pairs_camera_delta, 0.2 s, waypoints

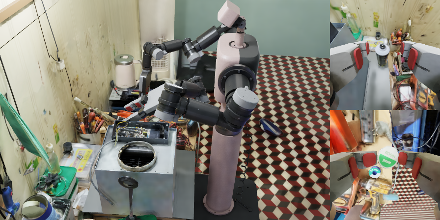R -138 -22 2252, -10 80 59, 23 -56 80, 31. L -198 31 1771, -79 39 48, 15 -63 76, 104. Camera 1344, 0 -83 -56

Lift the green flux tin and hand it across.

R: position x=-6 y=-2 z=-4 rotation rx=-0.3 ry=-1.0 rz=+0.0 grip=-29 | L: rotation rx=+0.0 ry=-0.1 rz=+0.0 grip=+2
